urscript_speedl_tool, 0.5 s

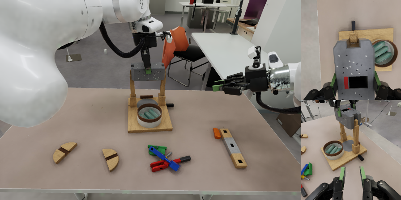R 271 341 548, -80 44 42, 47 0 88, 29. L -2 337 670, 17 99 0, 9 -1 -100, 69. Camera 563, 2 61 79, 100 -3 0

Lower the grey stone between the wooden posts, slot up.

speedl(in_tool([0.000, 0.000, 0.000, 0.00, 0.00, 0.00]), a=5) # right
rq_move(164) # right
speedl(in_tool([-0.011, 0.000, 0.065, 0.00, 0.00, 0.00]), a=5) # left
rq_move(163) # left
